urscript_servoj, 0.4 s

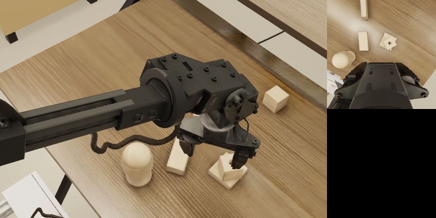R joints -7 -10 29 7 64 -40, 258 -19 128, 14 7 -99, 50 -86 1, 51. Camera 25 -185 578, 40 46 -79, 75 -66 0
servoj([-0.1209, -0.1826, 0.5080, 0.1242, 1.1099, -0.7057])
rq_move(0)

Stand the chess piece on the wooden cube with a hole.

servoj([0.0308, -0.1847, 0.5323, 0.0905, 1.0968, -0.6085])
